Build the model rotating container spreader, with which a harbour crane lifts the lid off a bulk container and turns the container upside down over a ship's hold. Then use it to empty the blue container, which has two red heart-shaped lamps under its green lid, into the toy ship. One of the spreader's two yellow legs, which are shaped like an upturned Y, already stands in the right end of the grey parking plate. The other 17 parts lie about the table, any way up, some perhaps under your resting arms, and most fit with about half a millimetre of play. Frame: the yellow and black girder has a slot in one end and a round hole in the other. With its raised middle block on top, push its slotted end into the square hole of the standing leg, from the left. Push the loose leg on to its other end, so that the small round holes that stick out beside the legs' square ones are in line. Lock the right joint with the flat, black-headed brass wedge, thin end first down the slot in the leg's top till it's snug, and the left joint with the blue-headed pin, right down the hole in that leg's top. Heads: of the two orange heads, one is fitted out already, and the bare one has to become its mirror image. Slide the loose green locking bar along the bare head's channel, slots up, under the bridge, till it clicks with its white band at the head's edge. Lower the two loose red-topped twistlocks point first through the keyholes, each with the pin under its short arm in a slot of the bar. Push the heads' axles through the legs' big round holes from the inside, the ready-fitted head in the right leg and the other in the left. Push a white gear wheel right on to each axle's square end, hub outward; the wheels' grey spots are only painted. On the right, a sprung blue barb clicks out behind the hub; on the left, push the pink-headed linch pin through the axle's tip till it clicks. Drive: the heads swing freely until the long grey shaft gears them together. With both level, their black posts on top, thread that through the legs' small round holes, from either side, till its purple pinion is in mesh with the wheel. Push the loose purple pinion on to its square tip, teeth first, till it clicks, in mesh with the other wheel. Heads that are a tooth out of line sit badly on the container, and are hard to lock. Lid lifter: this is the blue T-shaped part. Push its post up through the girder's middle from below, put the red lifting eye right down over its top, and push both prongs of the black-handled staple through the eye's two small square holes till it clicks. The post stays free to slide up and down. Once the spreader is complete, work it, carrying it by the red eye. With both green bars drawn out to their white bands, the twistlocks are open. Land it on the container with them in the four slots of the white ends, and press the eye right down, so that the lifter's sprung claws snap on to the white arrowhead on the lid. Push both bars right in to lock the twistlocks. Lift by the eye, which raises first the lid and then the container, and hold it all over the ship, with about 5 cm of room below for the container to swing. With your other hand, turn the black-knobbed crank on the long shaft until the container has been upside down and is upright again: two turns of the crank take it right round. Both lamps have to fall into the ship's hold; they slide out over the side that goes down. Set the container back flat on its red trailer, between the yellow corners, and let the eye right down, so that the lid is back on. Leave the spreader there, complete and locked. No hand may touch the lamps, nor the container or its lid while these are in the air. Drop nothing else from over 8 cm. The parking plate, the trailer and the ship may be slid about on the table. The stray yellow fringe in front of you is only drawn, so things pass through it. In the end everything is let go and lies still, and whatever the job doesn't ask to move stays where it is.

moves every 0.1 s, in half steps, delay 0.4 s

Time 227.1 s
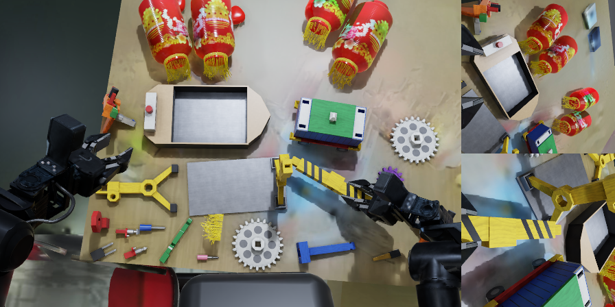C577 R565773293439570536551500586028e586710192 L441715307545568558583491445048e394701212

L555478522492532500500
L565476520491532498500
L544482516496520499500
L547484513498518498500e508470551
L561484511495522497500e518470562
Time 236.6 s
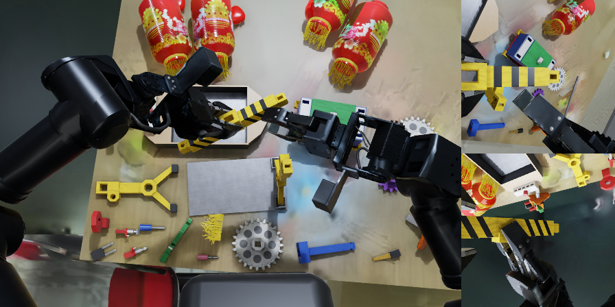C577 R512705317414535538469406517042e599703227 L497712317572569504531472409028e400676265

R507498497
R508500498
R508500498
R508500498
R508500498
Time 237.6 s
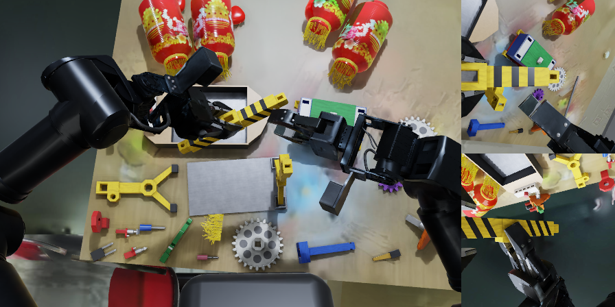C577 R515704316414535538469406517042e601702226 L497712317572569504531472409028e400676265

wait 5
R503500504e500500500
R512498508496508501500e501500494
R523496516490516502500e503502485
R536496517484522503500e504502479
R549500521480526504500e503502473
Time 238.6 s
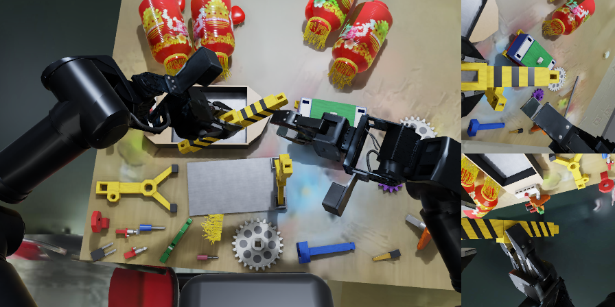C577 R516704315415535538469407517042e601702225 L497712317572569504531472409028e400676265

R561504521476530505500e504502467
R570510515471534506500e505502460
R578516505465536507500e505500454
R582522492459538508500e507498450
R584528480457536508500e506496448
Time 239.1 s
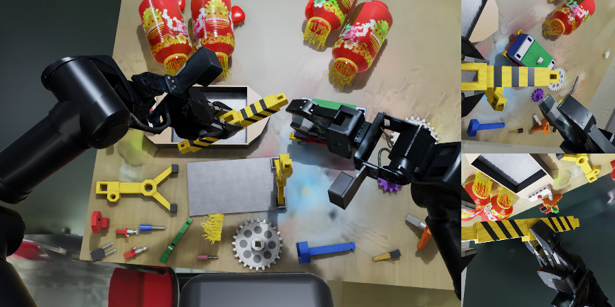C577 R523703319420538546474408531042e602702221 L497712317572569504531472409028e400676265

R581534464455534509500e506494446
R576538453451532511500e506492446
R568536440449530512500e506490448
R560536429449528512500e507488450
R548532421451524511500e507486450
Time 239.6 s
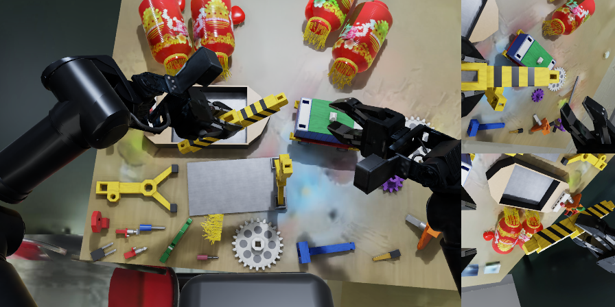C577 R546708319435553555498427568042e604702209 L497712317572569504531472409028e400676265

R539528419454520513500e505484454
R529520419458516512500e504484458
R524516424461514510500e505484462
R515512432465512509500e504486469
R509508443473510507500e503488475
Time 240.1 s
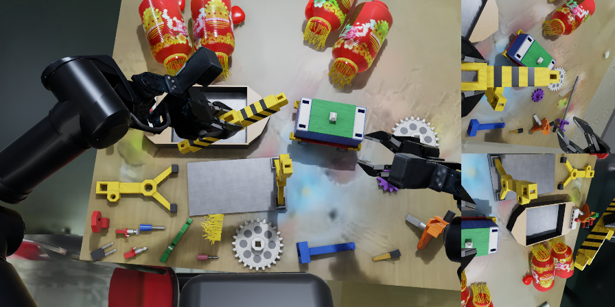C577 R561717303441568543525465590042e605699197 L497712317572569504531472409028e400676265

R506504456481506506500e502490479
R503502473489504504500e502494487
R500500490e499498494
hold
hold
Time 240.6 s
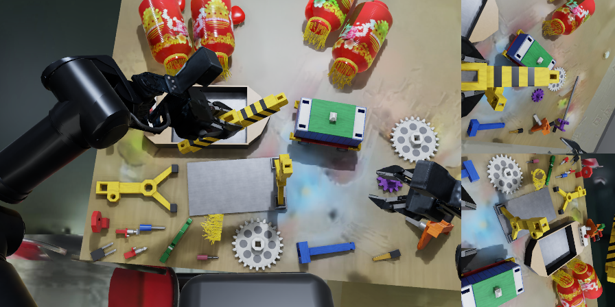C577 R565721286439574528537496593042e606696190 L497712317572569504531472409028e400676265

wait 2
L494516491505504505490
L488530482508508509490
L483550467509514513490
L481560463511518516490
L485552466509514515490
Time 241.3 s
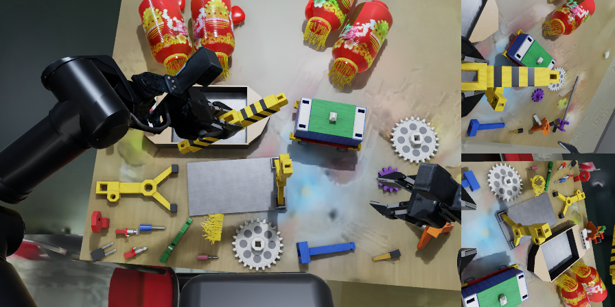C577 R566721284438574526538499593042e606695188 L497712317572569504531472409028e400676265

L485550466509514513490
L481556465511516514490
L483552467507514513490
L487550466507514513490
L486548470511514514490
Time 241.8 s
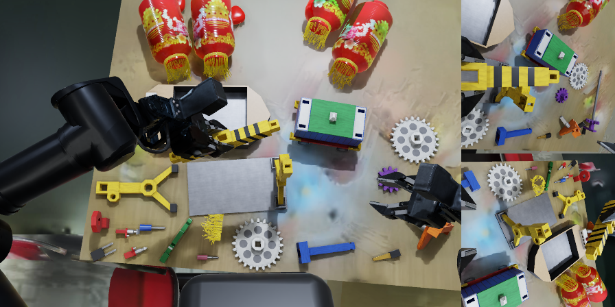C577 R566721284438574526538499593042e606695188 L492724310564577503523485404028e396675261

L488542470508512511490
L492534477506510509490
L494532481506508509490
L499524484503508506490
L508514490503506504490
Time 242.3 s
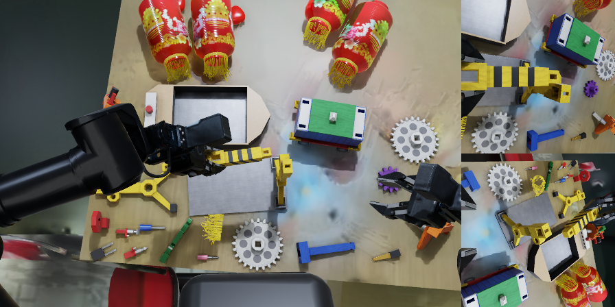C577 R566721284438574526538499593042e606695188 L488736303555584503512496401028e394676259

L513510495
L514506497
L510504500
L512502500
L514502499
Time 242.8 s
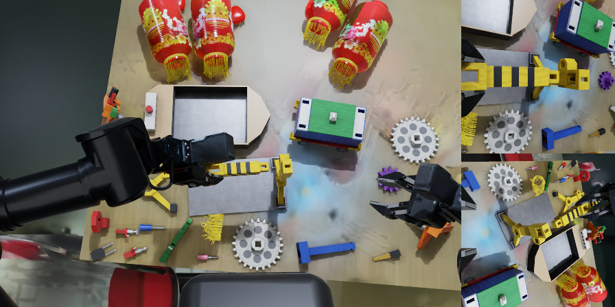C577 R566721284438574526538499593042e606695188 L487742300550586503507499400028e394676258

L514502499
L513502502
L511500502
L506500501
hold
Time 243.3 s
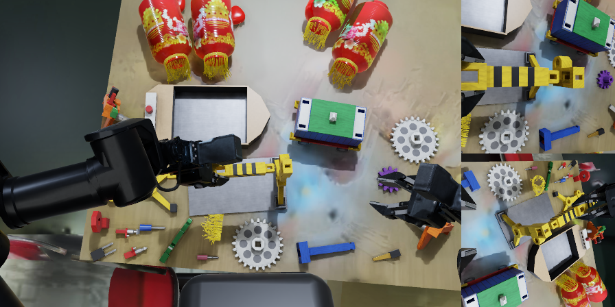C577 R566721284438574526538499593042e606695188 L491742299550586503506500400028e396677260

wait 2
R498504502500498502500e498502502
R494514511501496504500e496508511
R488530525500494510500e490518522
R479544537501490514500e483528536
R468556543501486518500e478534545
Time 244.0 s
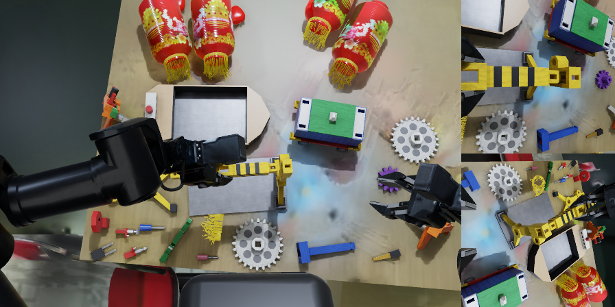C577 R566721284438574526538499593042e606696189 L492742299550586503506500400028e397678261

R454564548502482520500e474534556
R444568548502480520500e472534565
R433568545502478520500e469532569
R428568538501476518500e469528571
R425564533503474516500e469524573
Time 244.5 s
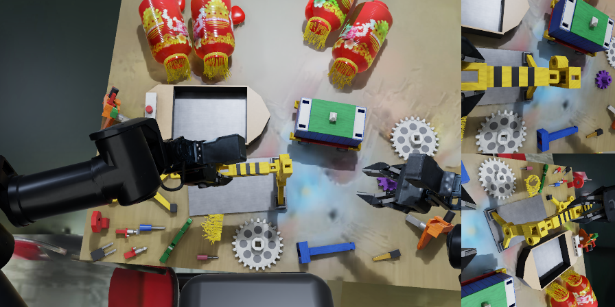C577 R560731291428567520529502596042e603701196 L492743299550586503506500400028e397678261

R428556526505474513500e471518569
R434548519504478511500e473512562
R445538513503482507500e477508551
R461528510503486506500e481504540
R477516507503490504500e489502527
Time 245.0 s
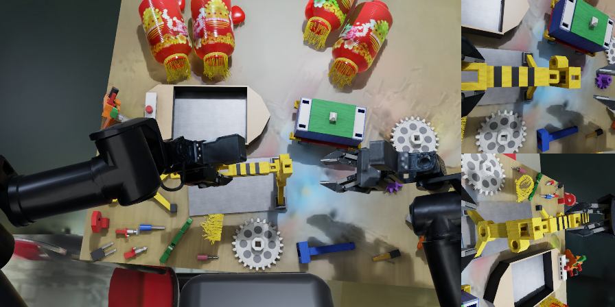C577 R543748300416554505507502600042e595708211 L492743299550586503506500400028e397678261

R493506503e496500513
hold
hold
hold
hold
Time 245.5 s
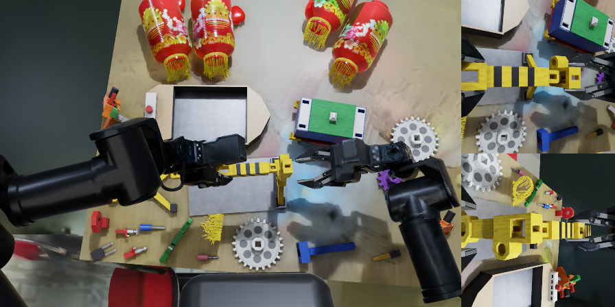C577 R533756302413550495494499600042e591709222 L492743299550586503506500400028e397678261

R492506500
R483510497
R479510496
R481510498
R483510497
R485510497498502500500
R487508498
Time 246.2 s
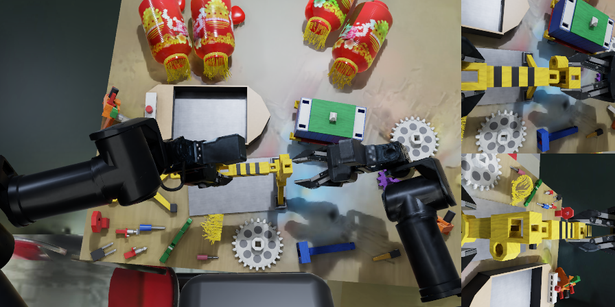C577 R531757302413550495493499600042e590710222 L492743299550586503506500400028e397678261

R487508498
R489508498
R489508498
R492506500
R492506500
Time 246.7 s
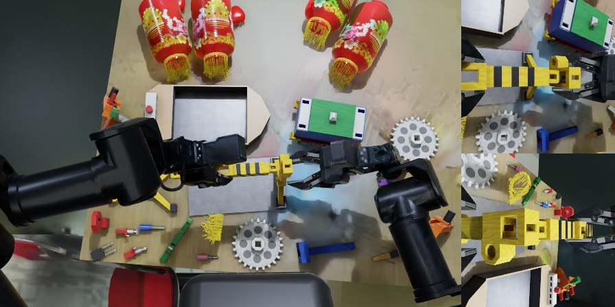C577 R527758302413549495494499600042e588711222 L492743299550586503506500400028e397678261

R492506502
R492504502
R494504501
R494504499
R494504499
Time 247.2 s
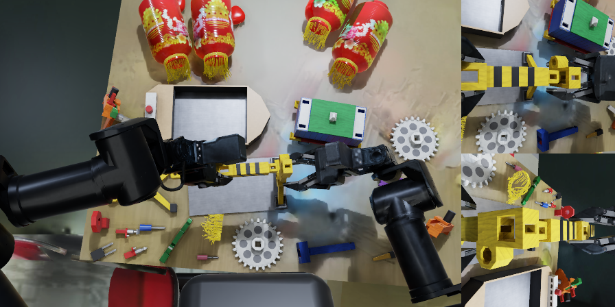C577 R525760301413549495494500600042e587711222 L492743299550586503506500400028e397678261

R494504499
R494504499
R496504501
R496504501
R494504501
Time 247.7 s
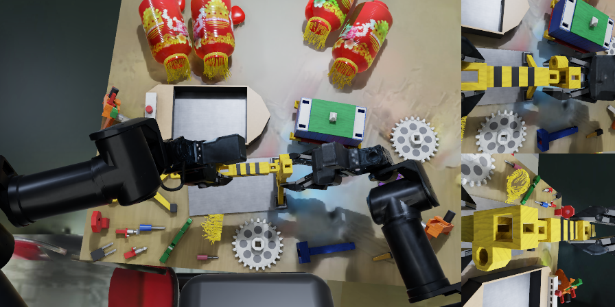C577 R524761301413549495494500600042e586712222 L492743299550586503506500400028e397678261

R494504501
R494504501
R494502501
R496502501500500500460
R498500500500500500460
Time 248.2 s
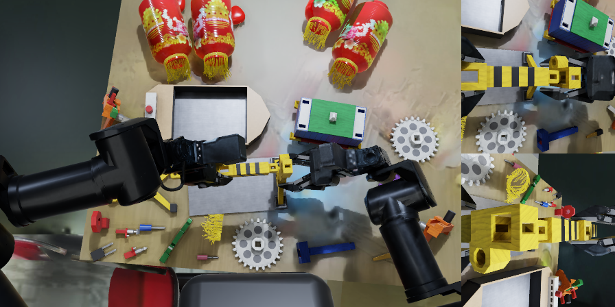C577 R523761301413549495494500600042e585712222 L492743299550586503506500400028e397678261

R500500500500500500469
R500500500500500500475
R500500500500500500475
R500500500500500500475
hold
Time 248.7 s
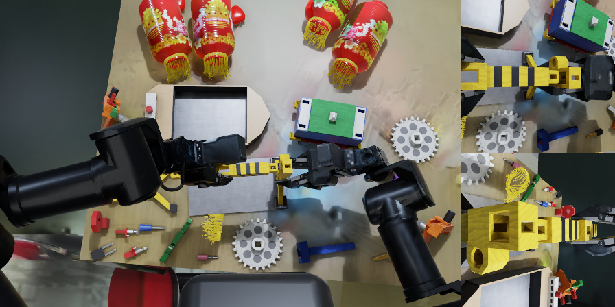C577 R522762301413549495494500600026e585712223 L492743299550586503506500400028e398678261

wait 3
L506498499
L510498498
L512498498
L510498500
L510500500
L508500500
L506500501
L506500501
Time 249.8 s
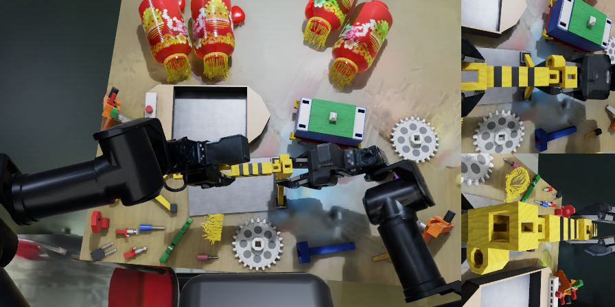C577 R522762301413549495494500600026e585712223 L494742299550586503506500400028e399678261

L506498501
L504498501
hold
hold
hold
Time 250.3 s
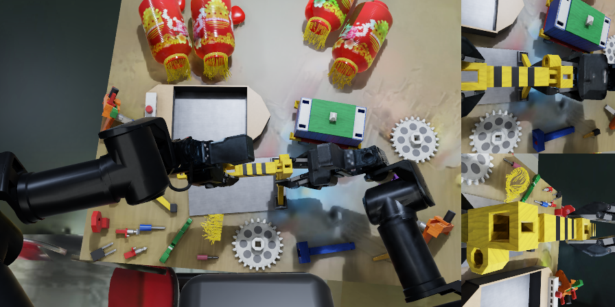C577 R522762301413549495494500600026e585712223 L496742299550586503506500400028e400679262

L502498500
L504498501
L508498500
L513498502
L513498502
L510498500
L510498500
L511498502
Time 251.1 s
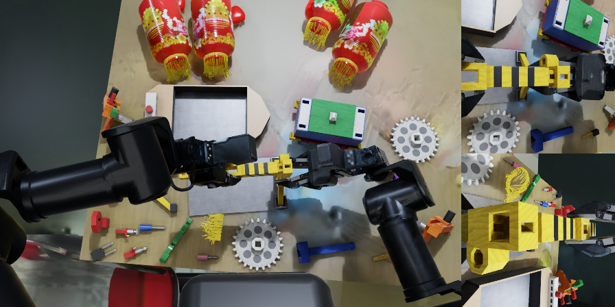C577 R522762301413549495494500600026e585712223 L497742299550587503506500400028e401680263

L508500500
hold
hold
hold
hold
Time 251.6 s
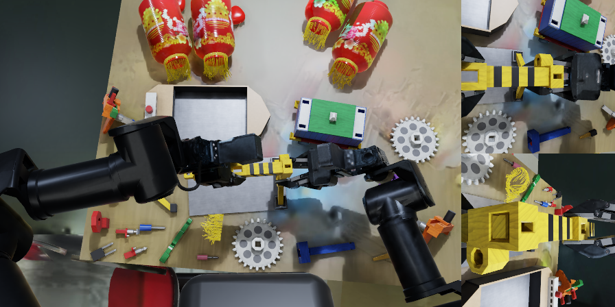C577 R522762301413549495494500600026e585712223 L500742299550587503506500400028e403680264

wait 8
R502500500
R504500499501500504490
R504500501499500506490
R506500501499500506490
R504502501
R504502501
R504502501
R504502501
R504502501
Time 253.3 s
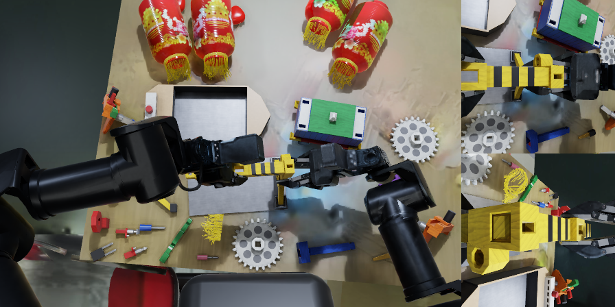C577 R522761301411546494493499600026e585712223 L500742299550586503506500400028e404681264

R504502501
R504502501
hold
L500498502500500502516
L500498502500500502516
L502500502500500500514
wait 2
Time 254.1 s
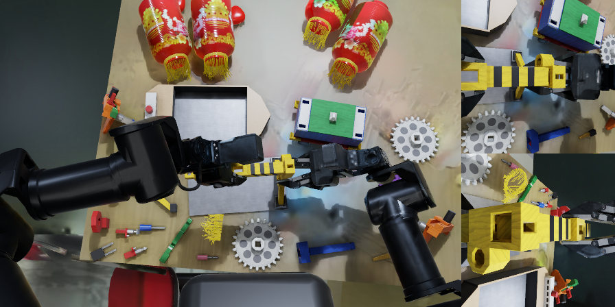C577 R522762301411546494494500600026e585712223 L500742299550587503506500400028e404680264

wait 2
L495492497
L487482496
L475466499
L472456501
L468448502
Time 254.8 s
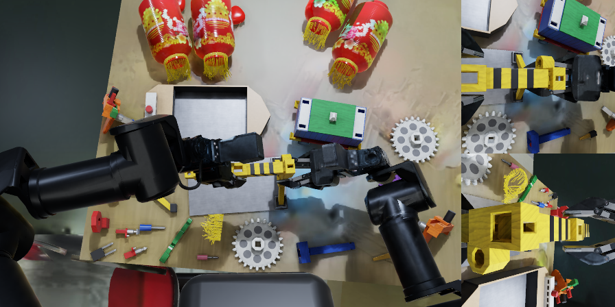C577 R523762301411546494494500600026e585712223 L500742300550587503506500400042e404680265

L466446503
L452446503503500504500
L442446503503500506500
L431466503502502508500
L425484504502502510500
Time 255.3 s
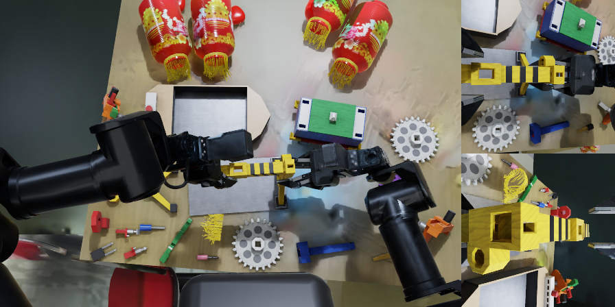C577 R523762301411546494494500600026e585712223 L495734298550587502506499400042e399676263

L439496502502500508500
L443508501502500508500
L435520498500502508500
L432524497500502508500
L435530498500500508500
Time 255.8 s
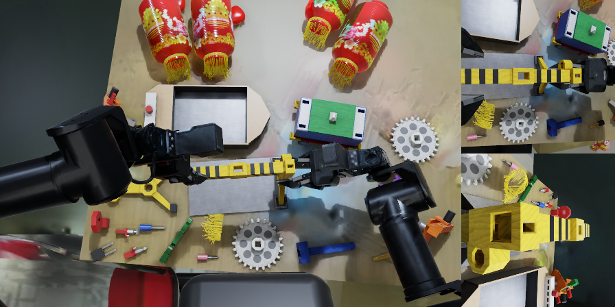C577 R523762301411546494494500600026e585712223 L479724299545589502505500400042e389666258

L436536496500502508500
L436538496498500509500
L438542496498500509500
L440546497500500508500
L442548493499500506500
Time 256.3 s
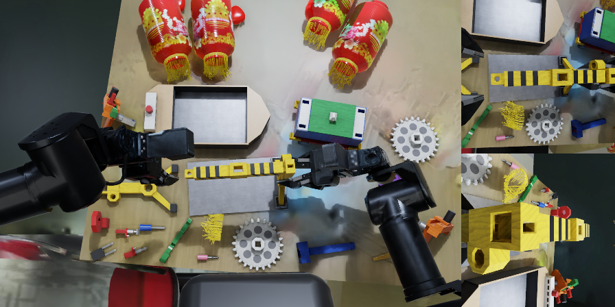C577 R523762301411546494494500600026e585712223 L464729299540592502503501400042e381661251

L444550493497500507500
L444554495498500509500
L448554494497500507500
L452556493497502507500
L450562495499500506500
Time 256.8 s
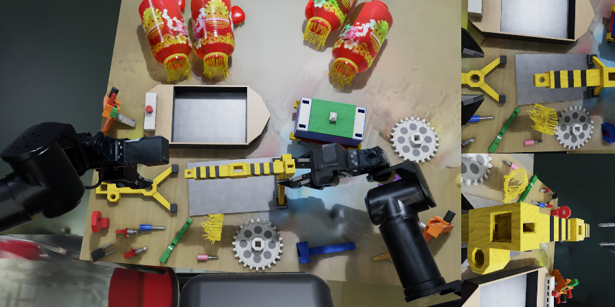C577 R523762301411546494494500600026e585712223 L450739299534594502501502400042e377660243

L456560494499500504500
L460558493497500505500
L469552496
L477546496499500504500
L483538495e503520495
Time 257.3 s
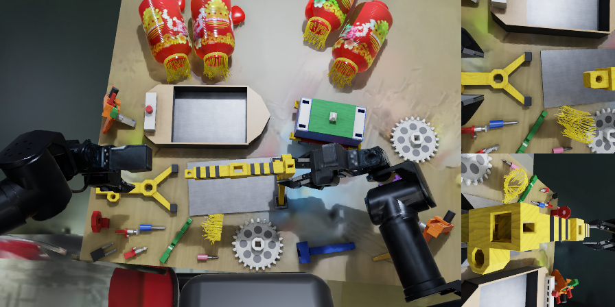C577 R523762301411546494494500600026e585712223 L438752299529596501500501400042e375662240

L489532496e503518495
L493526495
L494520499
L496518499
L496516499
